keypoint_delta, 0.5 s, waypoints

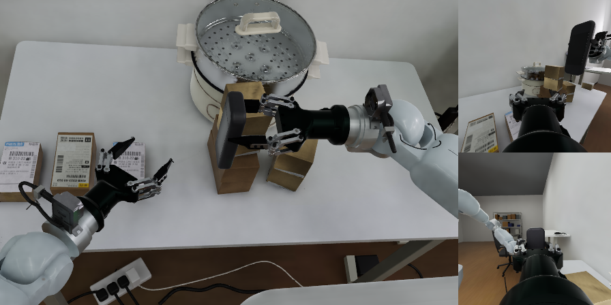R 94 560 420, -99 -1 -11, -11 0 99, 62. L -35 724 459, 52 16 84, 86 -6 -51, 83. Camera 915, 13 83 54, 99 -16 0

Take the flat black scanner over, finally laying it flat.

R498501500496499540505499460 L487459528544484412588480476
